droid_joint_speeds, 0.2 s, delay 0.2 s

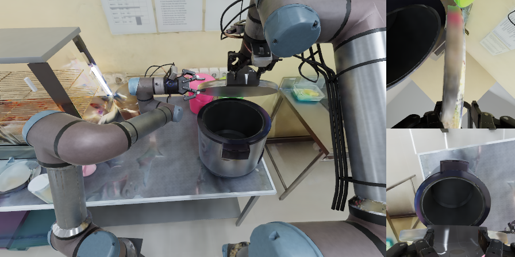R joints 94 -96 60 -75 -95 5, 452 -167 619, 36 -7 -93, 4 100 -6, 69. L joints 69 -65 89 -200 -150 50, 597 -25 493, 14 -99 -3, 69 7 72, 47. Camera -85 -9 916, 69 3 -72, 4 -100 0

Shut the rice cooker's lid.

[0.00, 0.00, 0.00, 0.00, 0.00, 0.00, 0.20, -0.02, -0.06, 0.12, 0.02, 0.02, 0.20, 0.52]
